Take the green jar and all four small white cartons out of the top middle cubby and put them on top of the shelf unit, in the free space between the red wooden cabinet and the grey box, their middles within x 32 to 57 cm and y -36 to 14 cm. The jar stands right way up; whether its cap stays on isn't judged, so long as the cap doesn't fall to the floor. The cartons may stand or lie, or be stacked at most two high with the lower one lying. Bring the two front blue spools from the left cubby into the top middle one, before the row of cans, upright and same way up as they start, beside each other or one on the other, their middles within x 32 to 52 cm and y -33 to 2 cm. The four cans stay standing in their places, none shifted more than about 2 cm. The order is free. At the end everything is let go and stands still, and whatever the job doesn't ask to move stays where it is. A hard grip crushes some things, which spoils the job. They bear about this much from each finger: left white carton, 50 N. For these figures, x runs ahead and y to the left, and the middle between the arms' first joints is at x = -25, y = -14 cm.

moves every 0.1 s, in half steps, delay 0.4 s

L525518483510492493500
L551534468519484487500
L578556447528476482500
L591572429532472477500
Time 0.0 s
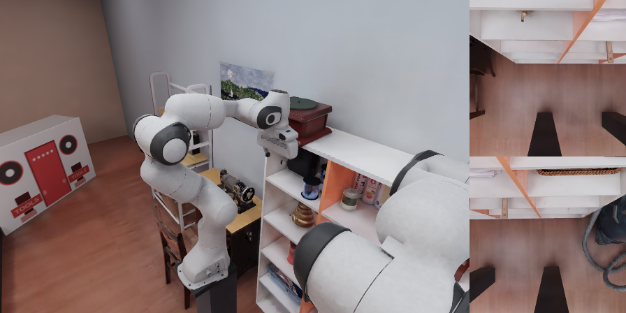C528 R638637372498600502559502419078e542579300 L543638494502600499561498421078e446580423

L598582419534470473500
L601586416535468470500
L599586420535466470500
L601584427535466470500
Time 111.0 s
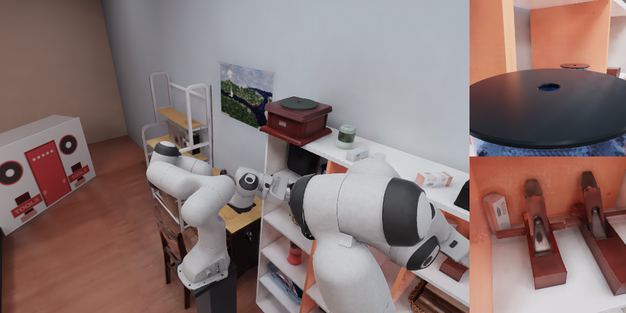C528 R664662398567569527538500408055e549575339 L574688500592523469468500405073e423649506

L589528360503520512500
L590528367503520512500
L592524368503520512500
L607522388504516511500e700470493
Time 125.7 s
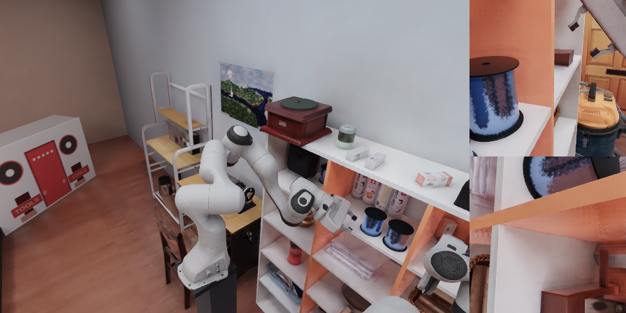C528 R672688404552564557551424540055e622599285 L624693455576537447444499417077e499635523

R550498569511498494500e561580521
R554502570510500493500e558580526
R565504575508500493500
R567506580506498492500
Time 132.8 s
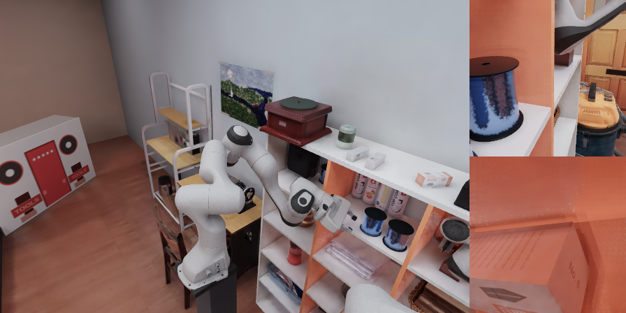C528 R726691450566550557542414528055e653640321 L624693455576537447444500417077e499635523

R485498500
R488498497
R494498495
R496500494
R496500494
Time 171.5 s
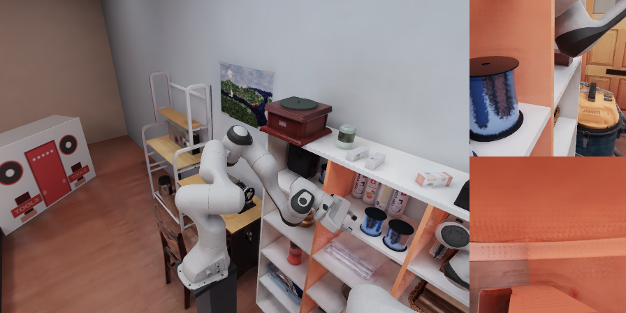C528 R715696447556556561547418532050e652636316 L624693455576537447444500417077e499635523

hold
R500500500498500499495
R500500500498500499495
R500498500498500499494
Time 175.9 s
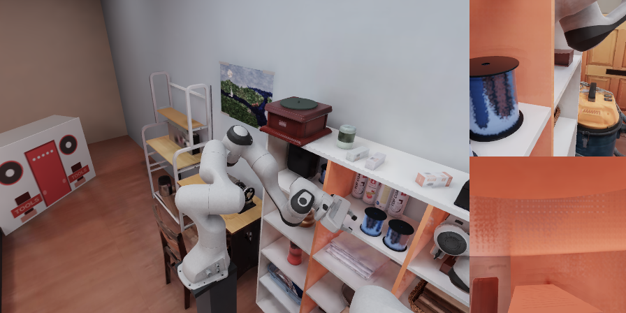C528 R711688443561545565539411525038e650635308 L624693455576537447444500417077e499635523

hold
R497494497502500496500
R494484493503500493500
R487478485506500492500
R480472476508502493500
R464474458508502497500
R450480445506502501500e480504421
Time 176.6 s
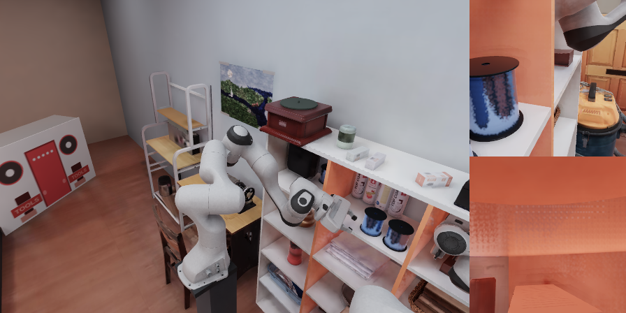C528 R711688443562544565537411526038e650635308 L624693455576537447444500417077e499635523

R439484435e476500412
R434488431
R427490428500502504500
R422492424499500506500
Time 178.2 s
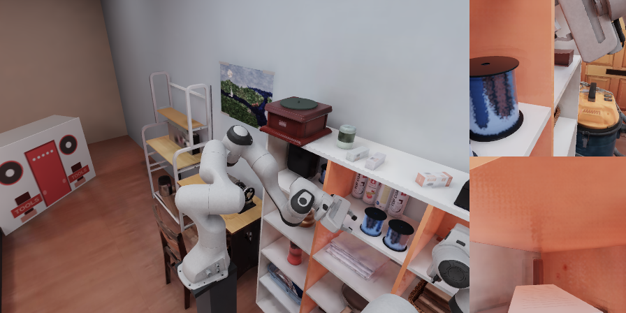C528 R684681414557543570537410524038e633633272 L624693455576537447444500417077e499635523

R369476422502502529500
R370458448511514538500e375458446
R382440489522526543500e409496455
R393430518532536547500
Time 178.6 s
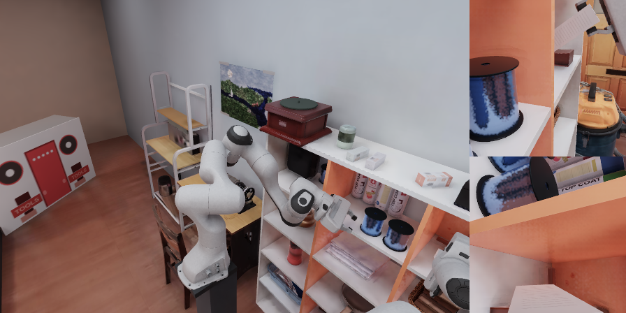C528 R670677400550543576539411524038e619631260 L624693455576537447444500417077e499635523

R409422538538542548500
R417414548544544548500
R420410552548544550500e531554499
R419412554548542550500e548528515
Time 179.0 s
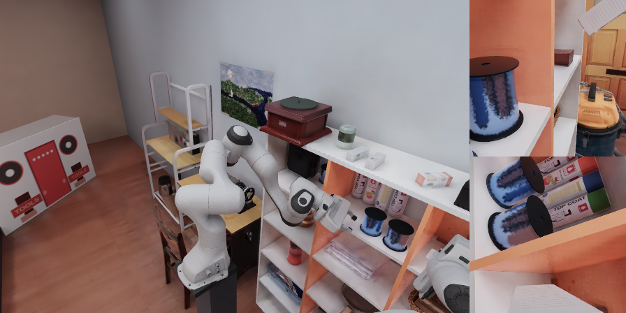C528 R656667394549542577551415514038e605628252 L624693455576537447444500417077e499635523

R420416556546540549500
R421426554543540550500
R423430555542540549500e574442564
R423434555540538548500e572420578
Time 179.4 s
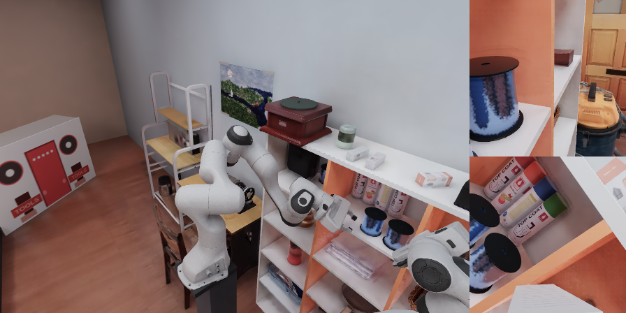C528 R648652400559534573565426482038e606633251 L624693455576537447444500417077e499635523

R427434555539540546500
R434438558537542545500
R443442578539540539500
R450442596541538536500
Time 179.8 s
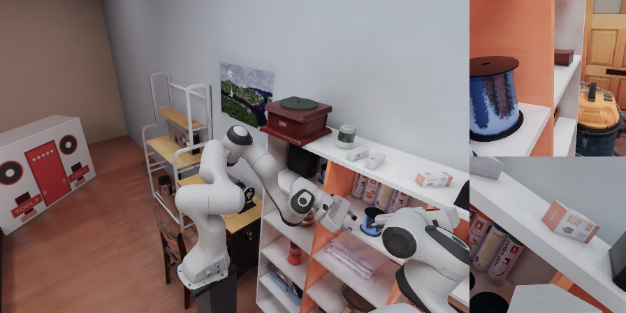C528 R639634408568528568571450450038e617633257 L624693455576537447444500417077e499635523

R480464629540528518500
R504484653539522500500e495328658
R539516667533510480500e481344651
R567544668529504465500
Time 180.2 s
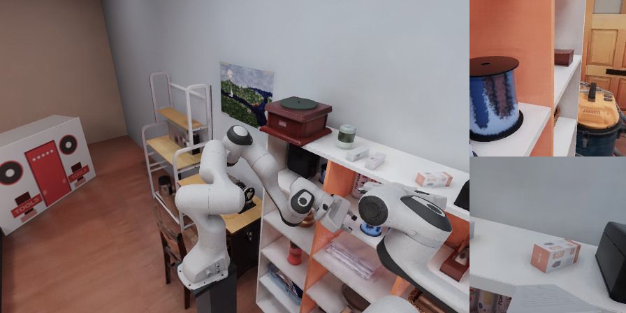C528 R632619415574526562566483427038e628625270 L624693455576537447444500417077e499635523

R572564644517500468500
R569570616506500476500e495440609
R558566592499500487500e505470592
R553562578499498493500
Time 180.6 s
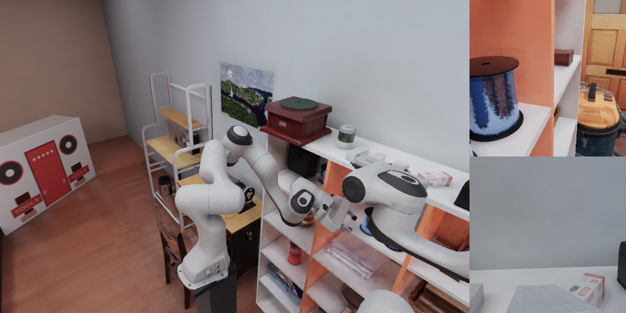C528 R634611434579512561561503421038e634611290 L624693455576537447444500417077e499635523

R531550553
R514538533
R498526514
R490522507
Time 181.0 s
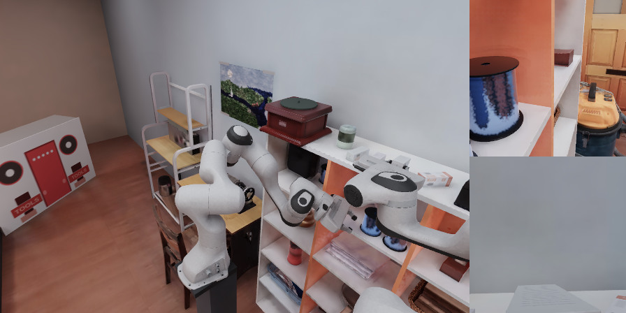C528 R646618451580498560560502420038e635604305 L624693455576537447444500417077e499635523

R489522504
R489522504
R490522502
R493518501
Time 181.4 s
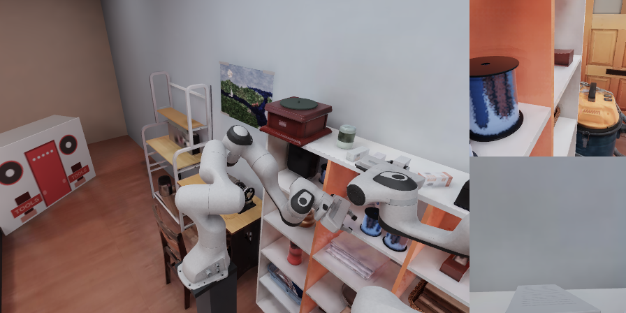C528 R650621456580498560560502420038e638605310 L624693455576537447444500417077e499635523

R493512501
R494506499
R495502498
hold
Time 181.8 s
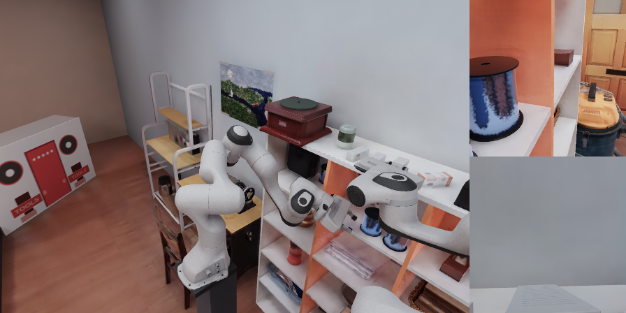C528 R649623456579499561561502421038e637604310 L624693455576537447444500417077e499635523

R502500496
R502500495
R504500495
R504500495
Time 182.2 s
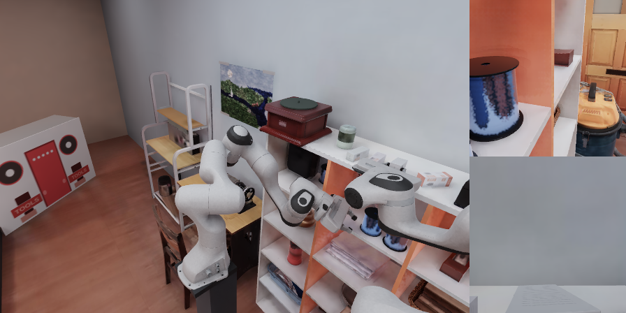C528 R648624457579498561561500421038e635601311 L624693455576537447444500417077e499635523

R502500495
R502500495
hold
hold
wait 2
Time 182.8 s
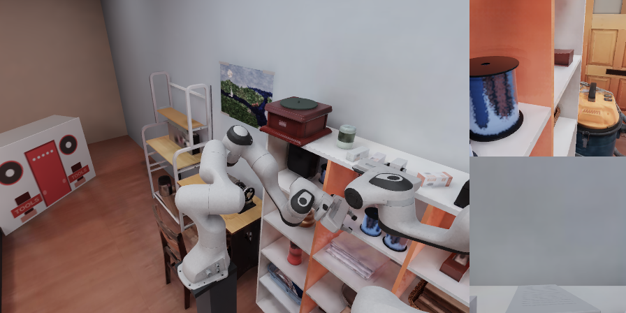C528 R648624457579498561561500421038e635601311 L624693455576537447444500417077e499635523

hold
R504510502
R508518506
R510522507
R511526509e524530511
R510524513e527534514
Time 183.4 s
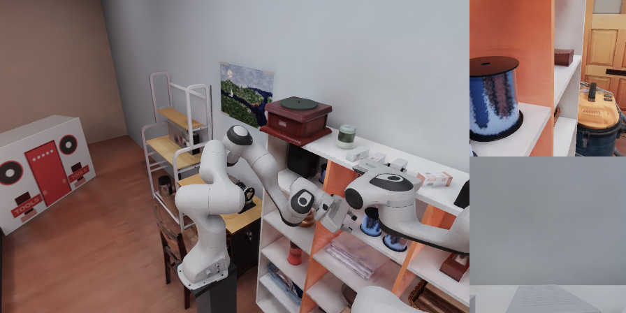C528 R649624456579498561561500421037e635601311 L624693455576537447444500417077e499635523

R506524516
R503520517
R502520516
R500520515
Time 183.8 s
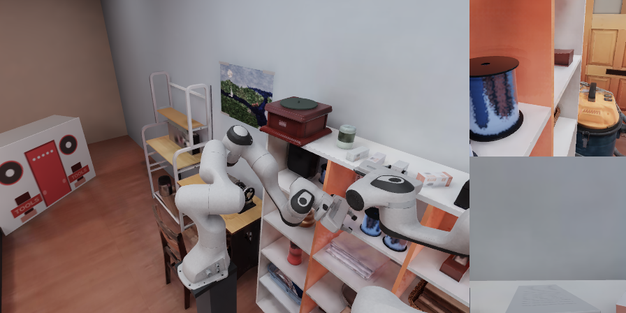C528 R650627456579499561561500421037e636602311 L624693455576537447444500417077e499635523

R501522513e520526518
R501520513e519524517
R501516512
R501514512
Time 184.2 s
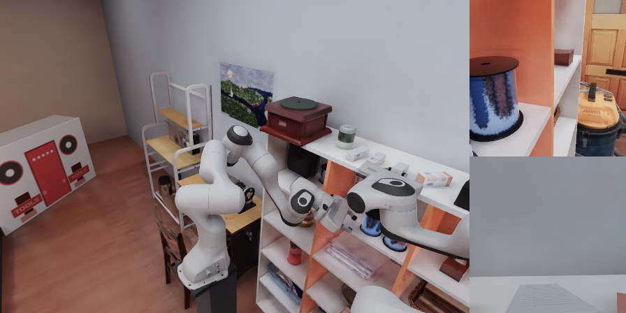C528 R651629456579499561561501421037e638605311 L624693455576537447444500417077e499635523

R502512510
R502510510
R501510512
R500508511
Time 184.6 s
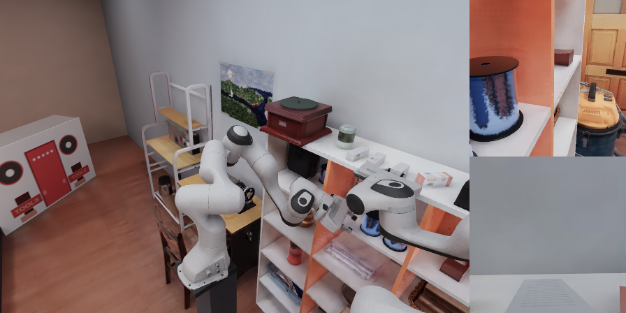C528 R651630457579498562562502421037e638606312 L624693455576537447444500417077e499635523

R500506509496502498507
R502500505
R505498504
R505496502
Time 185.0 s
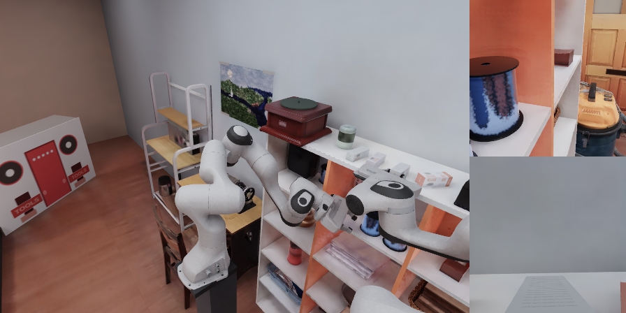C528 R651631457579498561561502421036e639607312 L624693455576537447444500417077e499635523

R505496502
R505496502
R503496503
R498496504
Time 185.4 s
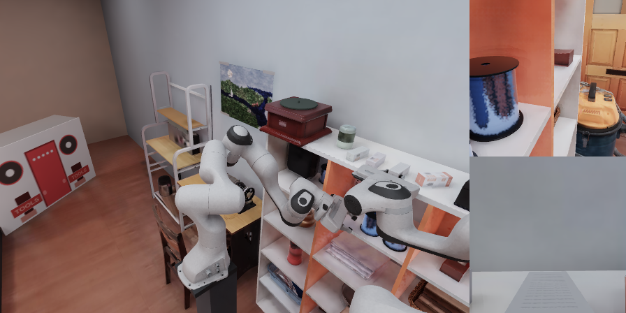C528 R650632458579498561561500421036e640608313 L624693455576537447444500417077e499635523

R497498503
hold
hold
hold
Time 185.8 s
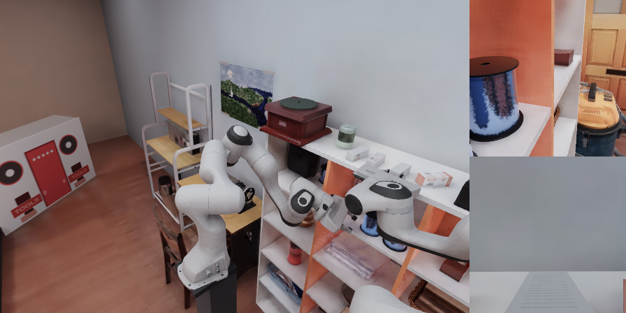C528 R651632458580498560560500420036e640608313 L624693455576537447444500417077e499635523

hold
hold
R501500498500500500524
R501500498500500500524
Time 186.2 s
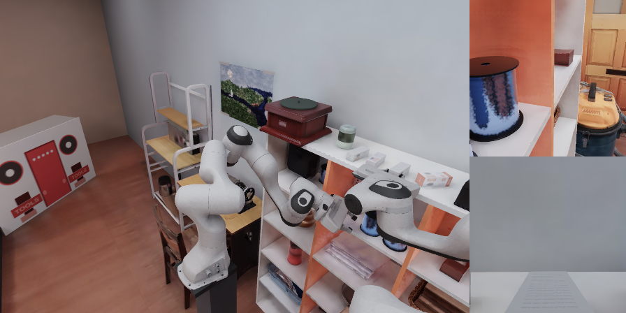C528 R651632458579498561561500421036e640608314 L624693455576537447444500417077e499635523

R501500498500500500514
hold
hold
hold
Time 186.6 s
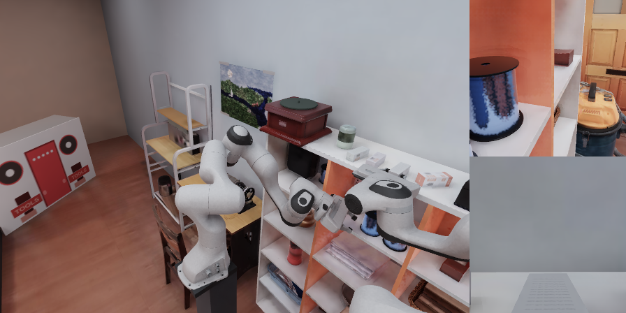C528 R651631458579498561561500421053e640608314 L624693455576537447444500417077e499635523

hold
hold
R491498491
R481496483
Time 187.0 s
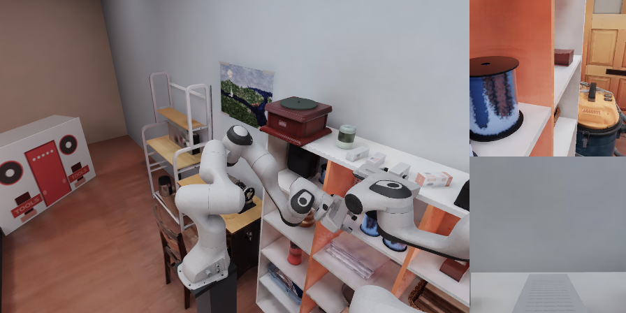C528 R651631458579498561561500421058e640608313 L624693455576537447444500417077e499635523

R459490464498500504500
R441486445495502506500
R436482428491504511500
R442484419488504512500e497518433
R451488423488504512500e505530434
R467494433491502511500
R476500441492502512500
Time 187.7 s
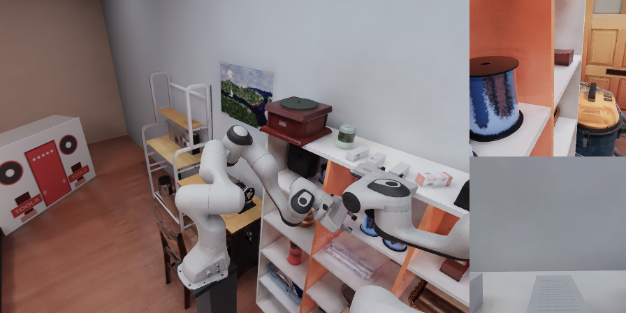C528 R646629456579501562562501421058e639607311 L624693455576537447444500417077e499635523

R482504446492502512500
R484504451493502510500
R486504457494502508500
R488504459494504508500
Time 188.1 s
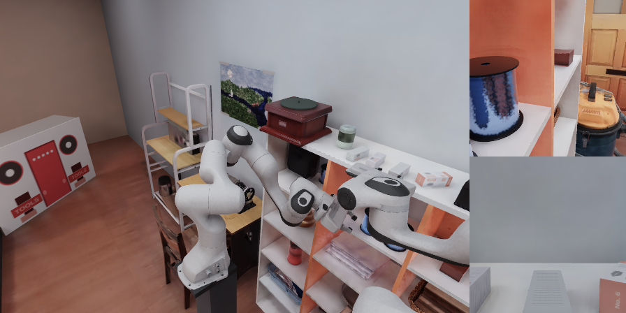C528 R638626448579509561561500421058e637606304 L624693455576537447444500417077e499635523

R489506462495504506500
R489504462495504506500
R488506464495502506500
R492506468496502505500
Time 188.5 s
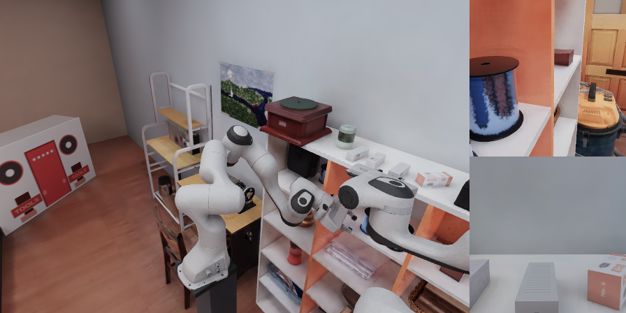C528 R637625444578514561562500421058e638610300 L624693455576537447444500417077e499635523

R495506472
R497508477
R496508479
R497508481
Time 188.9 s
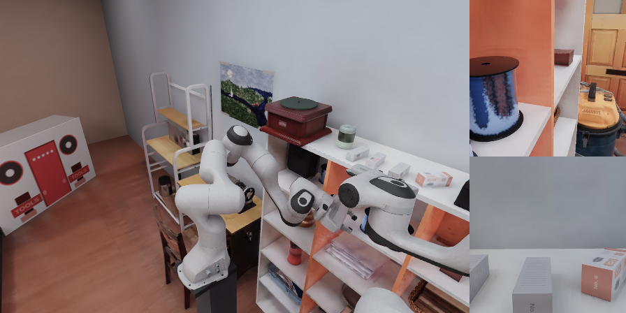C528 R635625441578518560561501421058e638611298 L624693455576537447444500417077e499635523

R497508481
R497508481
R498506486
R500502491
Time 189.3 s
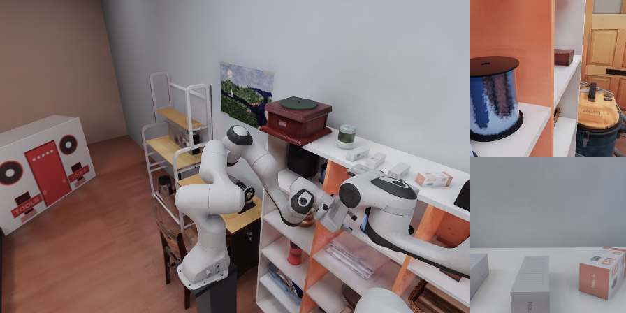C528 R635625440578518560561501421058e638612297 L624693455576537447444500417077e499635523

hold
hold
hold
R500500504
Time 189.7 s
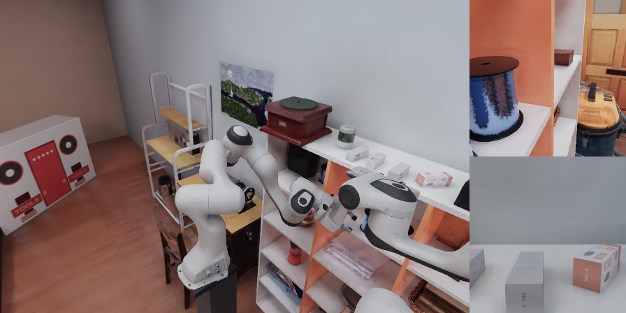C528 R634626438578519560561500421058e639613296 L624693455576537447444500417077e499635523

R500500504
R500500504
R500500504
R500500504
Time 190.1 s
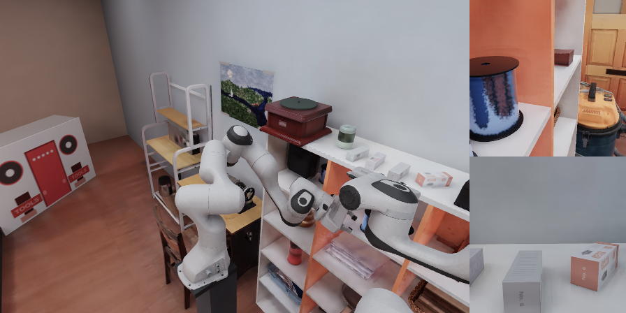C528 R634626437578519560561500421058e639614295 L624693455576537447444500417077e499635523

R500500504
R500500504
R500500504
R500500504
R500500504
R500500504
R500500504
R500500504
R500500504
R500500504
R500500504
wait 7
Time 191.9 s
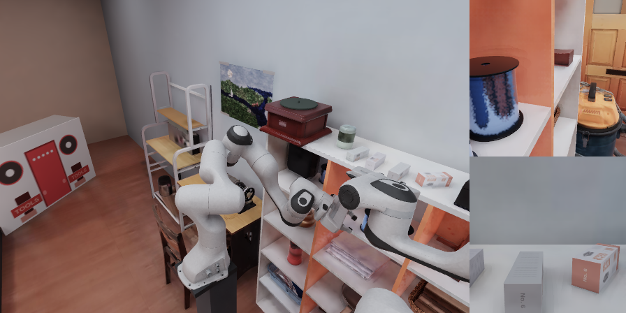C528 R635626438578519559561500420058e639613296 L624693455576537447444500417077e499635523

done
